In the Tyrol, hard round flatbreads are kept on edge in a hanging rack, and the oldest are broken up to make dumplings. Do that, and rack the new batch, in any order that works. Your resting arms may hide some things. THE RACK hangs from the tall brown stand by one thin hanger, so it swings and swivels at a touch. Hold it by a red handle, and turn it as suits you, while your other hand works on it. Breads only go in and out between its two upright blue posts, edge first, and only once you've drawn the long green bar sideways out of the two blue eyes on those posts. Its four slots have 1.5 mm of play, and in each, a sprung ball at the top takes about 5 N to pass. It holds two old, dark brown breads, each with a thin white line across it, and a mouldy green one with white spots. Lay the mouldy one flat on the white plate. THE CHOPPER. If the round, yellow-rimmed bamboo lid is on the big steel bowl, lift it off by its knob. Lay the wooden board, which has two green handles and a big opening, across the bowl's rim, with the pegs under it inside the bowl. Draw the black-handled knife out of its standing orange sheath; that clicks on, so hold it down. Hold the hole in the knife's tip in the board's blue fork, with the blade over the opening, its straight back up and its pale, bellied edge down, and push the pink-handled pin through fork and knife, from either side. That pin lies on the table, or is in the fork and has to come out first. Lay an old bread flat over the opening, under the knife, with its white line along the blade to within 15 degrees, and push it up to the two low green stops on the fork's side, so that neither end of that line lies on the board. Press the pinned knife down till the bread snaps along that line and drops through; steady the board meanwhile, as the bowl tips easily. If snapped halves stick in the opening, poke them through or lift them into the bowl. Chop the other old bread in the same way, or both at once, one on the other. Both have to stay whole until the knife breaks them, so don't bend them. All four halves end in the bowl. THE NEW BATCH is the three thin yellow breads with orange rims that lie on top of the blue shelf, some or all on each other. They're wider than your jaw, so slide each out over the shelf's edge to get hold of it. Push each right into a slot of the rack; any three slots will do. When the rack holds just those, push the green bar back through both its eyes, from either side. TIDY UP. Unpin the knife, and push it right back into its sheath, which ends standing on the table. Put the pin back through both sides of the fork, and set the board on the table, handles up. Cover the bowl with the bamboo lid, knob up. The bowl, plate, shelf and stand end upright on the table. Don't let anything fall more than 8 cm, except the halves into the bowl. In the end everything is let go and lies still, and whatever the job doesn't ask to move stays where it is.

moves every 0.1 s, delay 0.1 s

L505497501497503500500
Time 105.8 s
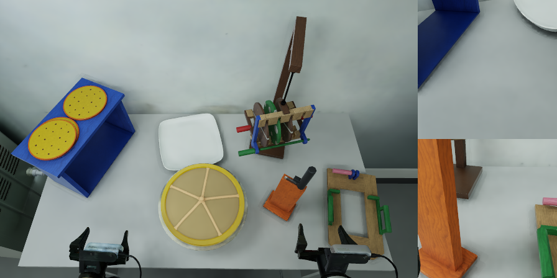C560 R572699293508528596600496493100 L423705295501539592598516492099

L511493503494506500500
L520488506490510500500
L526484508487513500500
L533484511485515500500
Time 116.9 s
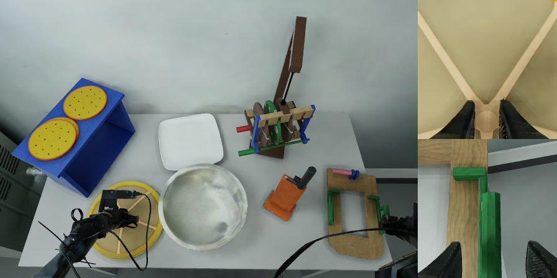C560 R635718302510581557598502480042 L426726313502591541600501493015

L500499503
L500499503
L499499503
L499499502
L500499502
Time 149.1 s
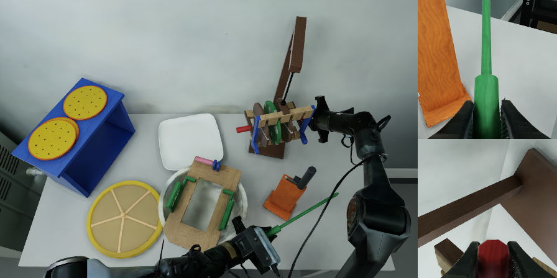C560 R577690380464568564515572432017 L538696288578545543547503412016

L516522499499494501490
L517524500499493501490
L520531499498492502490
L515523499499494502490
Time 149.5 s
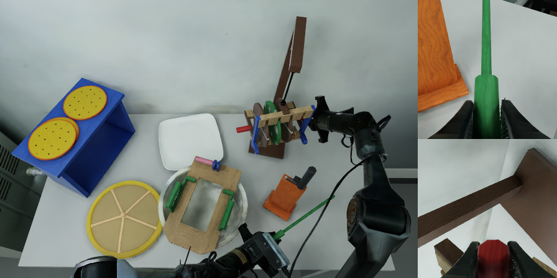C560 R577690380464568564515572432017 L542706287573550547554502416016

L514524499499494502490
L516526500498494502490
L518532499498493503490
L514524499498495502490
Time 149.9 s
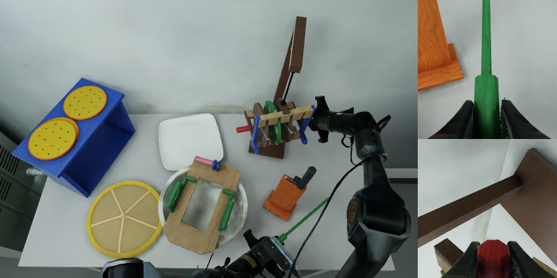C560 R577690380464568564515572432017 L546717287567555550560501420016

L511523499499495502490
L511522500500496501490
L511522500500496501490
L509515500
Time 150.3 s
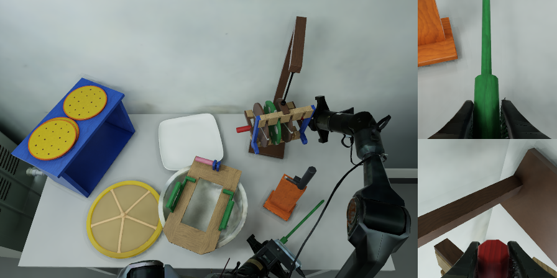C560 R577690380464568564515572432017 L548727286561559553564502423016

L507511500
L506508500
L505508500502500498490
L506506500502501498490
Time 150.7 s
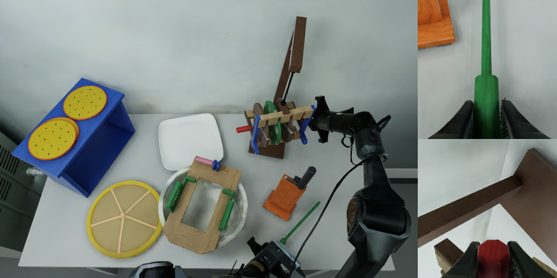C560 R577690380464568564515572432017 L548733286559560553566502425016

L506503499502501498490
L506502499502502498490
L506502500502501498490
L506503500502501498490
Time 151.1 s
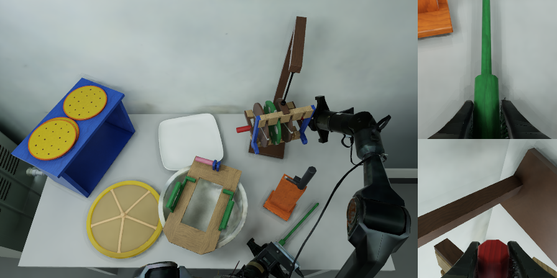C560 R577690380464568564515572432017 L549736286560560553566502425016

L505503500502501498490
L506499500502501497490
L505498500502501498490
L504499499
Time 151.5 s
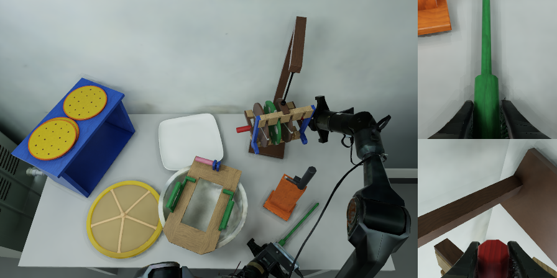C560 R577690380464568564515572432017 L549736287560559554566501425016

L503499499
L503499499
L503499499
L503499499
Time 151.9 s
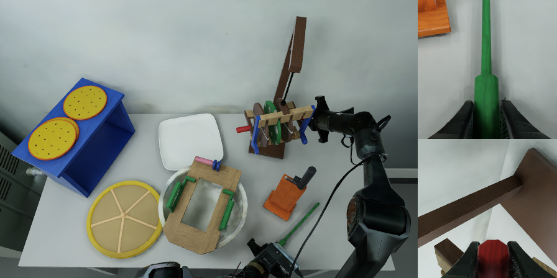C560 R577690380464568564515572432017 L549736287561558554566502425016

L502499499
hold
hold
hold
R502501496500505500490 L500499499500501500514
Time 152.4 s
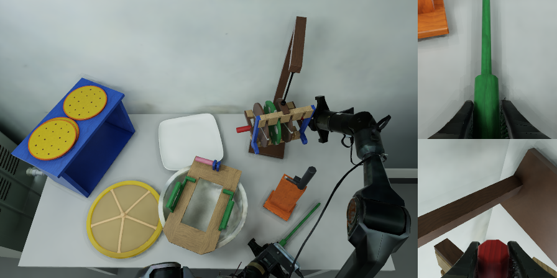C560 R577690380464568564515572432017 L550736287561558554565502424016

R503502492500509501490 L500499499500501500512
R505503486499516502490 L500486500500500500509
R506503481499520502490 L499473500
R505503481499520503490 L495462508501497499500
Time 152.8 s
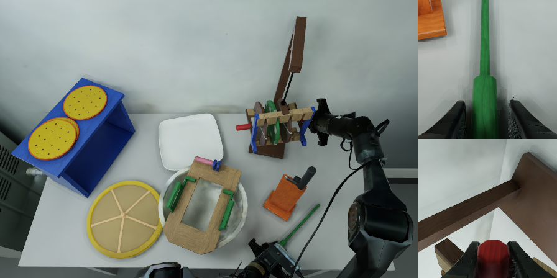C560 R578691375474568569504572431017 L550733287561558554565503424027

R504503483499519502490 L492456516502495498500
R503503484499517502490 L489457521503494497500
R503502485500517502490 L485460527504492497500
R501502486500516503490 L482463534505490496500
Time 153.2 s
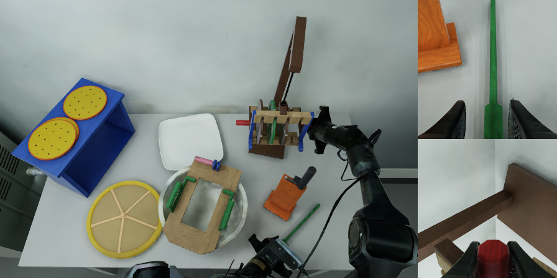C560 R578691371485568572493572431017 L549722290561555558568503426027

R501502487500516503490 L479465537506489496500
R501502490500512502490 L482474530504492497500
R501502492500511502490 L482474529505492497500
R500502493500510502490 L481473531505491497500
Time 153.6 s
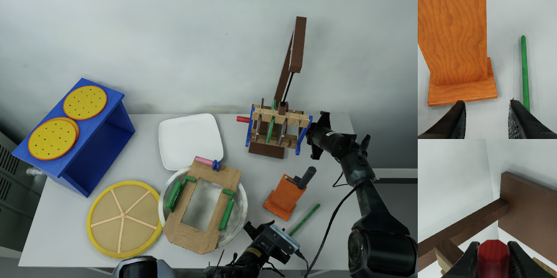C560 R578691367493568573484571432017 L545713299557549565574503433027

R500502493500510502490 L479469536506489497500
R500502494500508502490 L482474530505491497500
R500502497501506502490 L482473531505491497500
R500502499501504502490 L483470533505491496500
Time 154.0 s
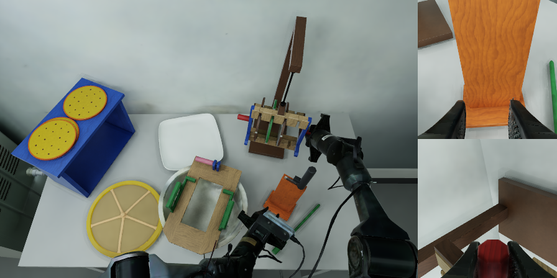C560 R577691365498569573479571432017 L541707308553544573579505439027

R500502500501503502490 L482466537507490495500
R501502500501503502490 L485470532506491495500
R501502500501503502490 L487470533506491495500
L489468535507491495500
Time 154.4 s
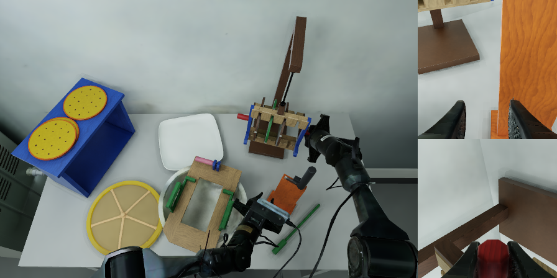C560 R577691365498568573478571433017 L538700317547538579585505447027

R502501499 L489465539508491494500
L489472532506492496500
L492475533506492496500
L495476536507492497500
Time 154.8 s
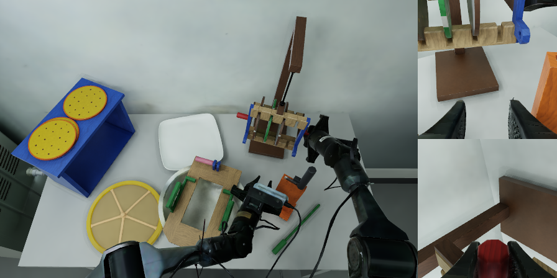C560 R577691365498568574477571434017 L536691327543530585589502454027

L496477538507492497500
L495482534506493498500
L496486529505494499500
L498489525504495499500
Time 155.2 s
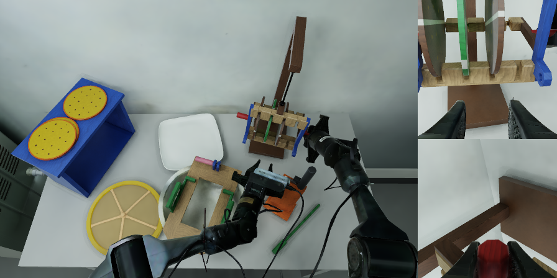C560 R577691365498568574477571434017 L537685337538523590592501461027

L499492522503496500500
L498493519503497500500
L497495517502497500500
L497496515502497500500
